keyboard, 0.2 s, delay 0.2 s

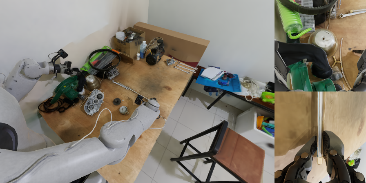R 120 753 472, 18 73 66, 42 -67 62, 9. L -444 548 623, 57 56 59, 73 -1 -69, 121. Camera 770, 0 79 61, 100 0 0

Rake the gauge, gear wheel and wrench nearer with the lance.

R> d4 s10 q2 x9
